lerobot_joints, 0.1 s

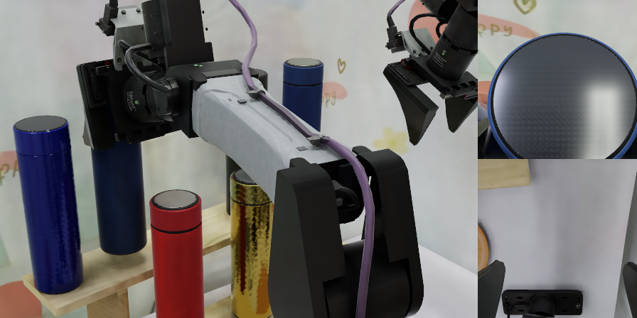R joints -11 87 111 -88 -5 -10, 278 -275 306, 45 -1 -89, 0 -100 1, 87. L joints -9 75 81 -22 -13 -4, 410 203 363, 96 8 -26, 8 -100 1, 64. Camera -326 531 631, 76 -54 -36, -58 -81 0
{"right_j1.pos": -10.9, "right_j2.pos": 86.9, "right_j3.pos": 111.4, "right_j4.pos": -87.9, "right_j5.pos": -4.6, "right_j6.pos": -9.7, "right_grip.pos": 100, "left_j1.pos": -9.2, "left_j2.pos": 74.9, "left_j3.pos": 81.1, "left_j4.pos": -21.9, "left_j5.pos": -13.5, "left_j6.pos": -3.8, "left_grip.pos": 74}

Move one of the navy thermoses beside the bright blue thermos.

{"right_j1.pos": -10.9, "right_j2.pos": 86.9, "right_j3.pos": 111.4, "right_j4.pos": -87.9, "right_j5.pos": -4.6, "right_j6.pos": -9.7, "right_grip.pos": 100, "left_j1.pos": -8.7, "left_j2.pos": 74.6, "left_j3.pos": 79.6, "left_j4.pos": -20.8, "left_j5.pos": -13.1, "left_j6.pos": -3.6, "left_grip.pos": 26}
